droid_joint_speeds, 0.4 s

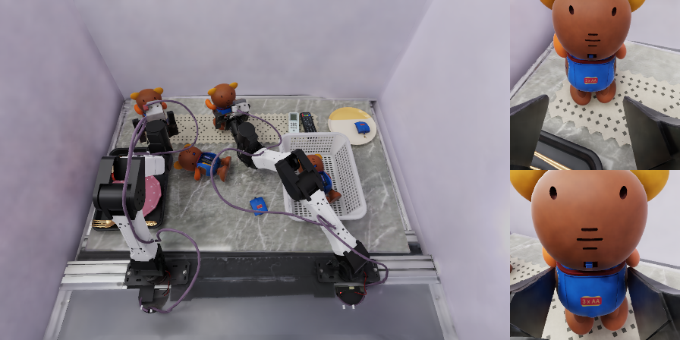R joints 37 155 112 56 13 1, 594 104 124, 89 40 22, 42 -90 -6, 80. L joints -2 108 53 47 -25 1, 514 362 130, 91 39 -14, 38 -92 -7, 86. Camera -171 12 948, 51 -2 -86, -2 -100 2

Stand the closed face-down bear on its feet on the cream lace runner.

[0.00, -0.03, -0.01, -0.11, 0.01, 0.02, 0.54, -0.01, -0.08, -0.06, -0.03, 0.10, 0.08, 0.00]
